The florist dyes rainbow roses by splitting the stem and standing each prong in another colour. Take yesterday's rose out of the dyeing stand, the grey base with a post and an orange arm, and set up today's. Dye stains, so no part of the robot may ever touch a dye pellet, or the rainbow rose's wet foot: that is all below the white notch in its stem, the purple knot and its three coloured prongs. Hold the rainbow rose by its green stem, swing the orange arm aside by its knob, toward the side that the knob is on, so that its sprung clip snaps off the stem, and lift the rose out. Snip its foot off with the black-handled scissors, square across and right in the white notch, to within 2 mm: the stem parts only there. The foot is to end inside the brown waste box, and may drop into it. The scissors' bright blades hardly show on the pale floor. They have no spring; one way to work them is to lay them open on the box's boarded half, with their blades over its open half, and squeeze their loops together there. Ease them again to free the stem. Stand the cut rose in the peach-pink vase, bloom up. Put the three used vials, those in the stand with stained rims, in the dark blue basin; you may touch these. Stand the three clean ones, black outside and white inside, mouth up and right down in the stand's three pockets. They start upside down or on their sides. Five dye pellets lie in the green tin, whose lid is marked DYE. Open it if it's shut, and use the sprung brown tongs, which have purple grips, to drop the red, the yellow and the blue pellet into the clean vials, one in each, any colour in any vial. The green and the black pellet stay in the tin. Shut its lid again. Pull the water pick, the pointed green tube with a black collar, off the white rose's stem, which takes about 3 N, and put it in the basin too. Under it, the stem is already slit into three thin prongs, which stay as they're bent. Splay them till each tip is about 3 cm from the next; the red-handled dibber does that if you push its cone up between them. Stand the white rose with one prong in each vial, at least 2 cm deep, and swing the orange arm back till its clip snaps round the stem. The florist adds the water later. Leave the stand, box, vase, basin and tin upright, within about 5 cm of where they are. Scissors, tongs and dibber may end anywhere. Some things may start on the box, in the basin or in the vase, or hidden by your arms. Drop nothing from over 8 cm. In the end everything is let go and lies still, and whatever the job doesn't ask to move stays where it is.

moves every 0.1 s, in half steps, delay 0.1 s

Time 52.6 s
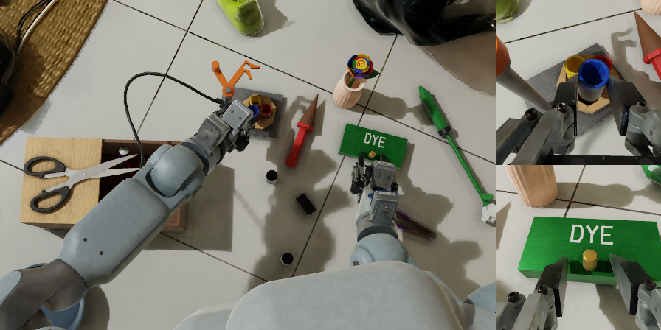C580 R565853317510563577599501486039e599754196 L504839334545571554577500436024e414749230

L437426446500488500490
L428414439500486498490
L423414432500486498490
Re514500512 L420420429502486500490
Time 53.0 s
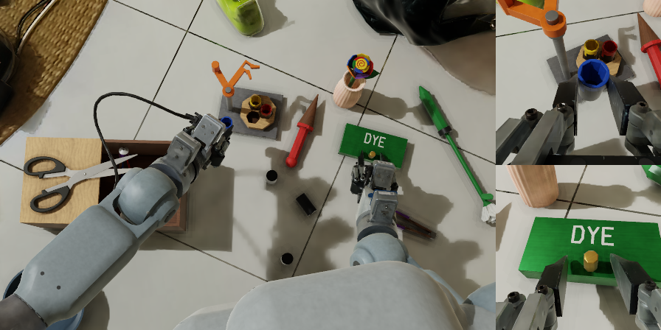C580 R565852317510563577599501487039e601754198 L489825324540571558583500444024e401739217

Re516500515 L416434425500486498490
L413446422500484498490
L421466431500486500490
L436482440500490500490
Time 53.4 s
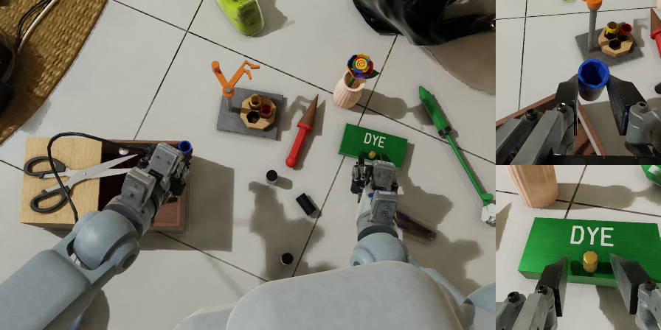C580 R565852317510563577599501487039e603754199 L471812309533570563589500454024e388721203

L450492458500492500490
L462500468498494502490
L453500461500492500490e487450482
Re511500510 L435500450500488500490
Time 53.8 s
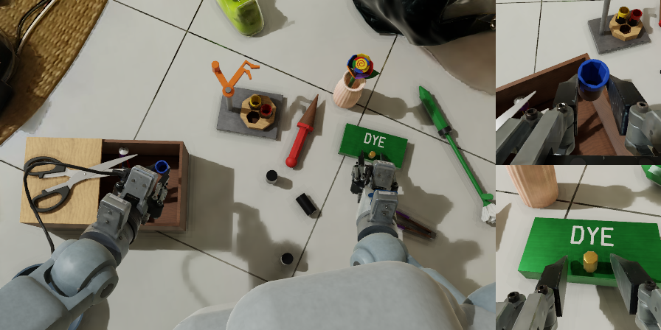C580 R565852317510563577599501487039e603754199 L461810301530570565591500459024e383706198

Re512500512 L412506428498484502490
L403502420498484502490
L413508422496486501490
L425508434496488501490
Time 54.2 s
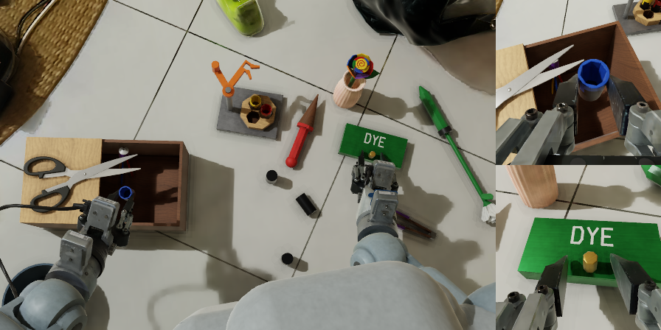C580 R565852317510563577599501487039e604754201 L442810286521570569596500470024e379688199

L445508451498492502490
L457508465498494502490
L450510458498492500490
L431514447500490502490
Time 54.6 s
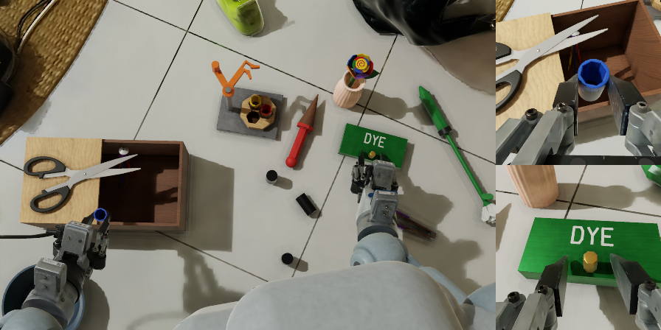C580 R565852317510563577599501487039e604754201 L432810279518569570597499477024e379679202

L412534428498486502490
L399548418498482502490
L396564415495484503490
L399574418496484501490
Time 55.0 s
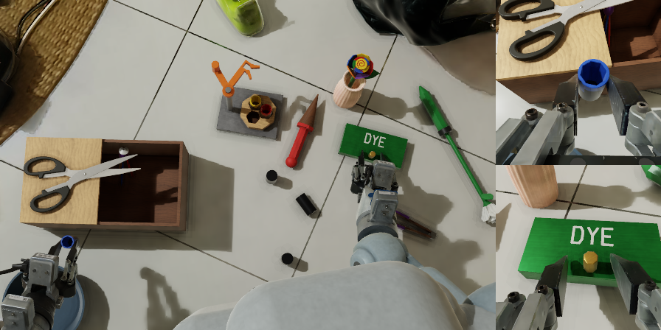C580 R565852317510563577599501487039e605754201 L416817266511569571599499486024e379678202

L402580426498486502490
Re507500509 L404584427497486504490
Re509500509 L422580444499488504490
L442578457499492504490
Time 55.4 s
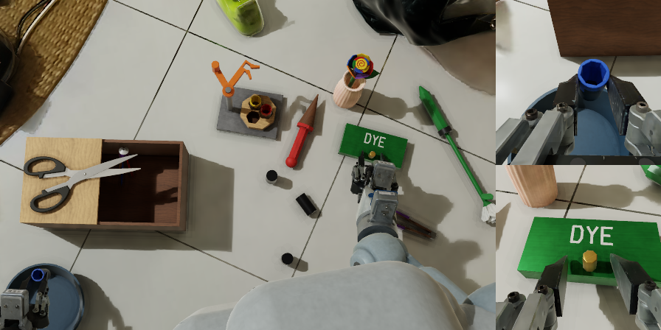C580 R565853317510563577599501486039e605754201 L399832252503570571600498497024e380690196

L465580478
L475582494e534578447
L483566504e534566451
L478550499
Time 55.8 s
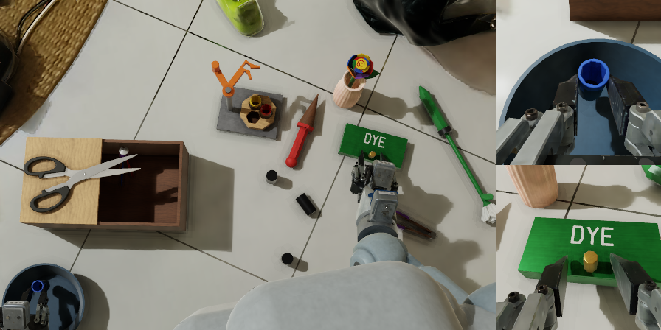C580 R565852317510563577599501487039e606754202 L395849248502570571600499499024e385704188

L484526500
L490508502
L491500503
L496500501
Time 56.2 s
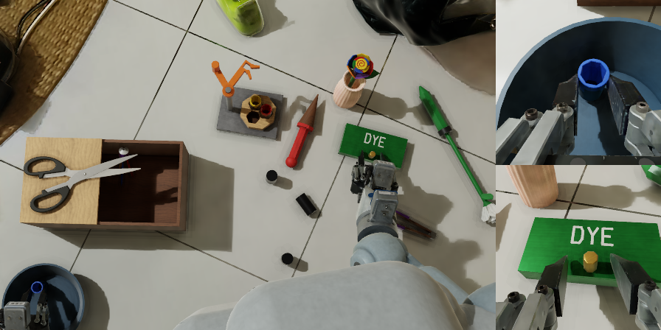C580 R565852317510563577599501487039e606754202 L393853248501570571600500499024e388709184

hold
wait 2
R500500500500500500468 L498500502500500500514
R500500500500500500468 L498500502500500500512
R500500500500500500478 L498500500500500500510
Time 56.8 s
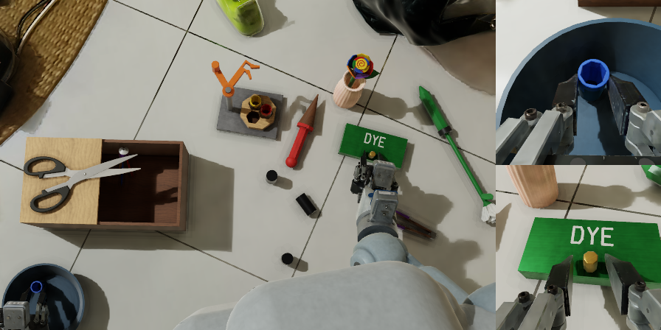C580 R565852317510563577599501487021e606754202 L393853248501570571600500499028e388709184

R500500500500500500495
R500500500500500500495
R500500500500500500495
hold
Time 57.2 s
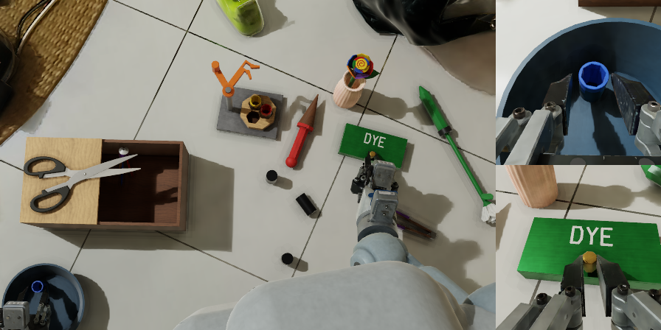C580 R565852317510563577599501487012e606754202 L393853248501570571600500499034e388709185

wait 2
L499472494
L500442486
R500494502488500502490 L516432490
R500490502477500505490 L535436497
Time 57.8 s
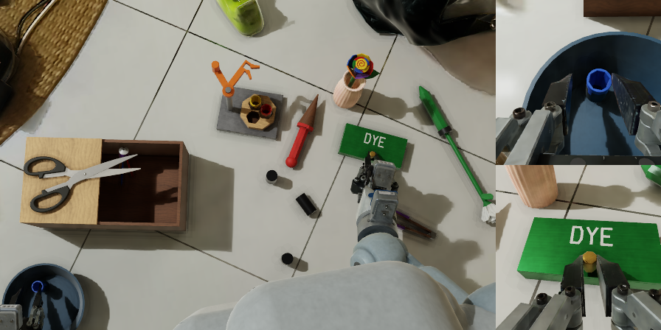C580 R565852317510564576599501486012e606753202 L391846247500570571600501500034e385702186

R501484506472500508490 L564450518498500498500e488456510
R501482508470500510490 L586464535496500497500e494474501
R501480508470500510490 L608462559497498495500
R502480510470500510490 L617460570
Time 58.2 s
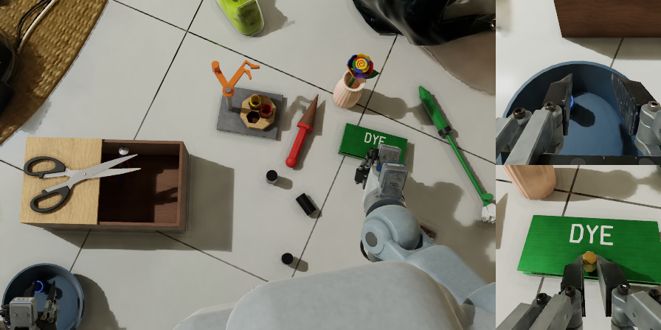C580 R565851318506579561599504486012e609753205 L403837251499572569600501500034e383695189

R502480512470500510490 L628458576499498496500
R502482514470500510490 L628458576
R504482515470500510490e517506563 L628454578501498496500
R504484517470500510490e521504574 L624456578
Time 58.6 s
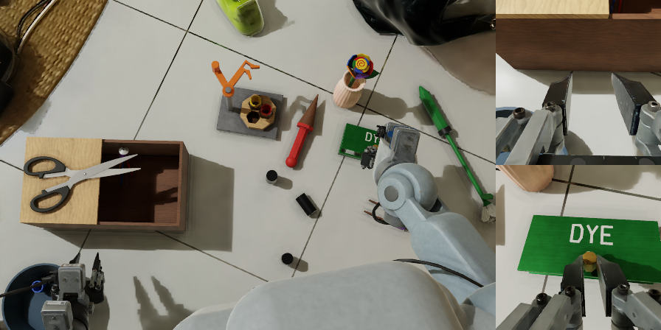C580 R566848319498593537598508484012e612754215 L429829266498574567600501502034e385700187

R503486519471498508490 L623454580500498498500
R505486521471500508490 L621456579498498498500
R505486521471498508490e567454632 L621460583e565614471
R507488521471498508490e560442635 L619468583499498496500e582630482
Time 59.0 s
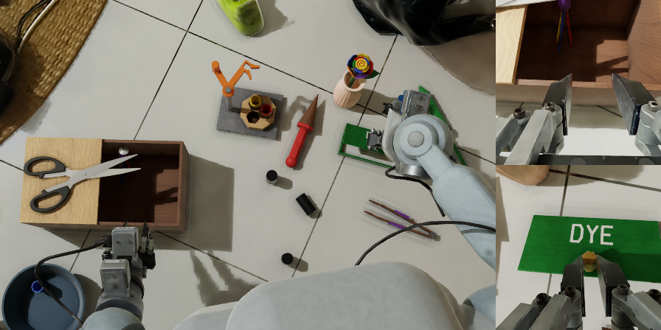C580 R566846321492598517598511482012e618751232 L450823279498576565600501502034e392715183

R509490524471498506490 L612482586
R511490524471498506490 L611490594500498498500
R510492526471500508490e526408646 L607510591496498499500
R514494526471500506490e514382662 L603520593496496499500
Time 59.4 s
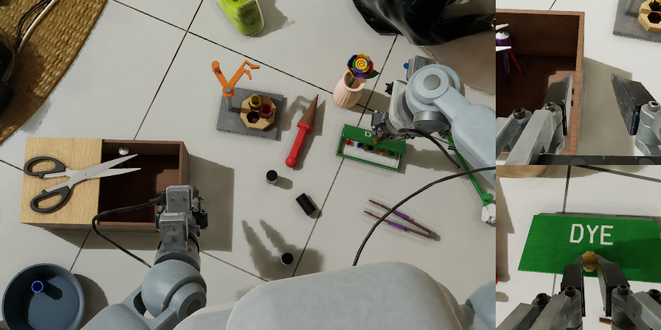C580 R566845323485599494597514480012e627738259 L473821296498577564600500504034e411742186

R520496525477498503490 L595536593496496499500
R521496521482498501490 L591548591496498501500
R520498515492498497490 L583556592494498501500
R518500513 L583560590494498501500e580540613
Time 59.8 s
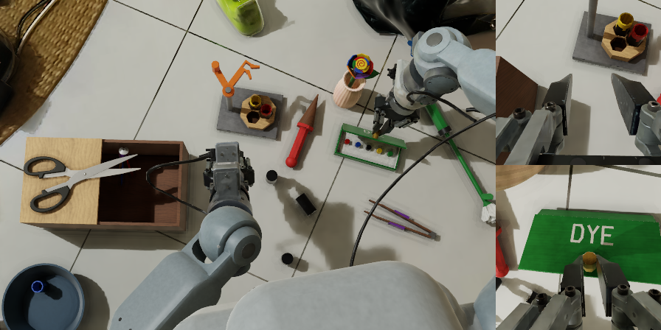C580 R566845326480596478596515477012e627719284 L494828315497579561600499507034e433761202

R506500503 L572556584495498503500e564524613
L565548577495500503500
L546536554
Re496486512 L531528537498498502500
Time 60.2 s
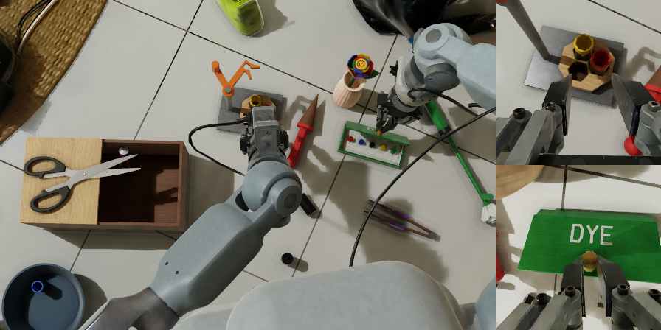C580 R568845327482596478597513478012e626716287 L509838331496581558600499508034e447766221

Re496486512 L512516516e500494542
L505504505e485494530
L495500503
hold
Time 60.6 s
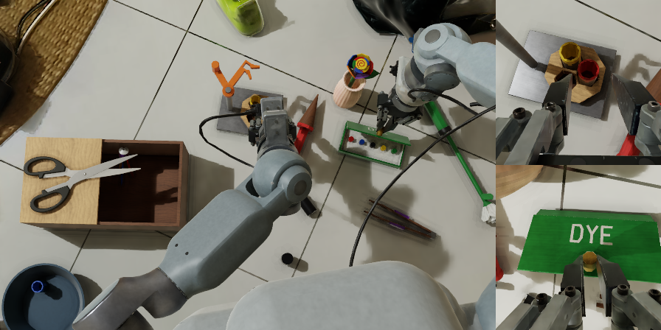C580 R568845327482596478597513478012e626715288 L511841334495582558600500509034e450766228

hold
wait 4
R500500500500500502531 L499518508
R500500500500500502531 L498538514
R507474505500500498524 L496546514
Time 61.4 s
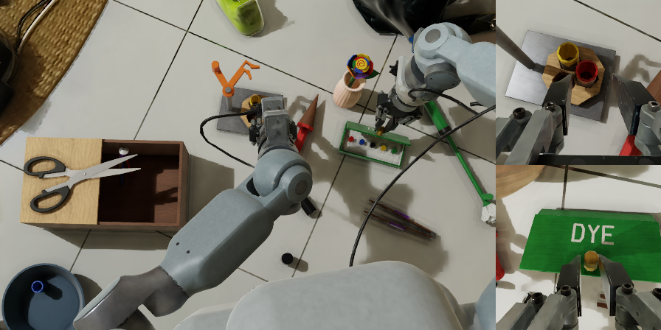C580 R568845327481596478597514478026e626714288 L512843336495581558600499509034e450765229

R515450510501498496507 L496544512e495492534
R509450509507486495500 L498538510e493492535
R504462499511476492500 L494534513
R502468486514470488500 L495522505
